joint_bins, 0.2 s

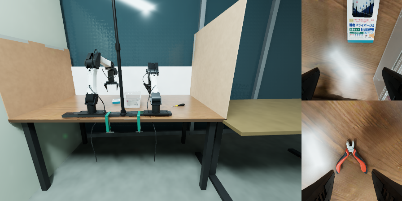R joints 5 134 123 -79 3 -37, 454 -223 98, 0 -5 -100, 67 -74 4, 56. L joints -14 102 86 -71 -1 -26, 331 180 151, 6 1 -100, 24 -97 0, 91. Camera -893 -193 369, 97 -2 -26, -2 -100 0

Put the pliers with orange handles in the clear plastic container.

128 129 125 131 127 126 156 128 128 128 128 128 128 255
